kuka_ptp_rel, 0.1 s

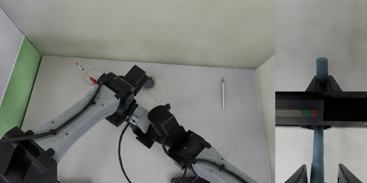R joints 38 62 24 -6 -11 -11, 215 -22 88, 44 58 -68, 81 -59 1, 33. L joints -41 103 76 -64 -5 -93, 253 33 80, 4 8 -100, 79 -62 -1, 10. Camera 63 -19 765, 37 -2 -93, -7 -100 0

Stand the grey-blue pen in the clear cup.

R: PTP_REL {A1 -0.46, A2 -2.13, A3 -0.26, A4 -1.95, A5 -0.41, A6 -0.48}
R: GRIP(34.1)
L: PTP_REL {A1 0.44, A2 -0.03, A3 -0.11, A4 0.13, A5 0.00, A6 0.50}
L: GRIP(0.0)
